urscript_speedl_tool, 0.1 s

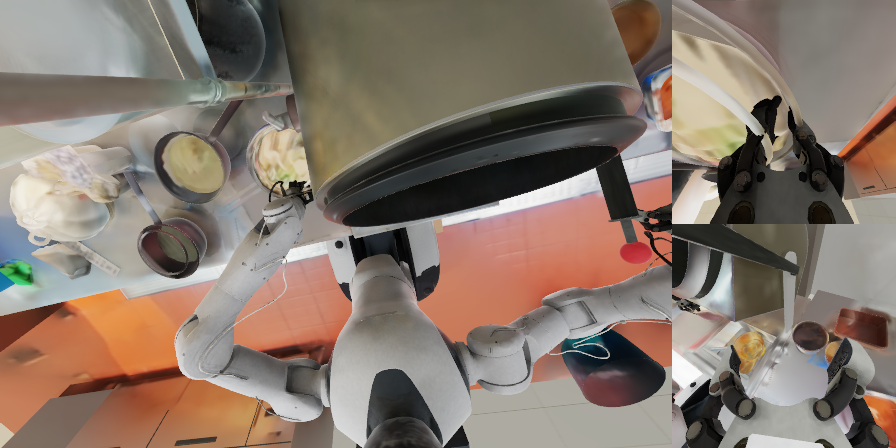R 536 553 -146, -69 27 67, 70 1 71, 121. L -172 870 -294, 0 100 1, 29 1 -96, 8. Camera 956, -7 90 -42, 100 7 0

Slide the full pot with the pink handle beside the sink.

speedl(in_tool([0.000, 0.000, 0.000, 0.00, 0.00, 0.00]), a=5) # right
rq_move(0) # right
speedl(in_tool([-0.031, 0.045, -0.001, -0.07, 0.00, -0.07]), a=5) # left
rq_move(255) # left
